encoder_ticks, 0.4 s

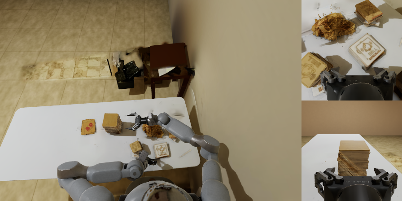R joints -15 74 -50 62 46 3 -36, 518 205 131, 9 95 -31, 100 -9 0, 101. L joints 36 -42 51 -134 -95 30 -68, 278 21 85, 39 -30 -87, -52 -85 6, 92. Camera 75 38 1274, 48 -2 -88, -2 -100 1
1881,2894,1475,2750,2566,2084,1636,101,2456,1572,2628,528,966,2390,1278,92

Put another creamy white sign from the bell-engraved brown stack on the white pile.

1881,2894,1475,2750,2566,2084,1636,102,2466,1597,2611,502,834,2294,1145,92
